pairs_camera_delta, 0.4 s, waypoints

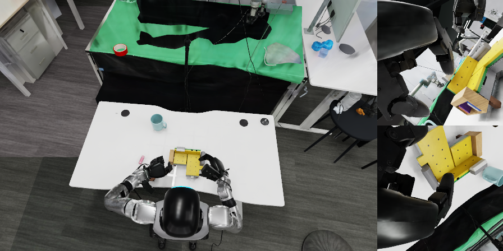R 61 215 1147, -83 22 51, -2 -92 38, 64, tips -12 47 133, -13 123 131, -48 45 63. L -139 202 1198, 13 -43 89, -99 -10 9, 59, tips 3 -53 133, 2 -120 133, -40 -46 63. Camera 1255, 2 -51 -86

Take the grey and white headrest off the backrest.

R: position x=+15 y=-23 z=+32 rotation rx=-3.2 ry=+12.6 rz=-4.4 grip=-18 thumb thumb_x=+1 thumb_y=+8 thumb_z=+0 index index_x=+2 index_y=-7 index_z=+0 | L: position x=+56 y=-45 z=-6 rotation rx=+9.8 ry=+0.0 rz=-1.5 grip=+9 thumb thumb_x=+0 thumb_y=+1 thumb_z=+0 index index_x=+0 index_y=+0 index_z=+0
